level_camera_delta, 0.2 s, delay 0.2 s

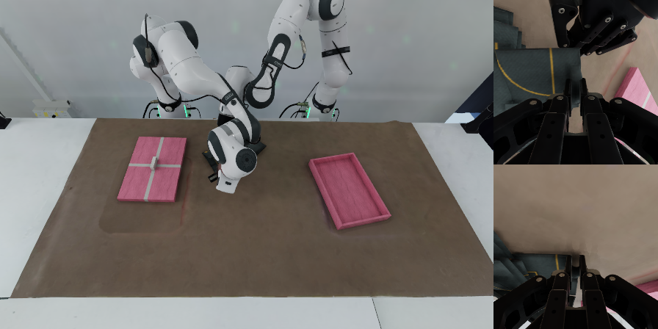R -87 876 579, -30 86 41, -80 0 -60, 12. L -86 806 633, -23 77 -60, -59 -60 -54, 11. Camera 894, 3 81 58, 100 -3 0

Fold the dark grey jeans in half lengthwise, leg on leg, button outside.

R500502499500500500488 L502500491497499498490
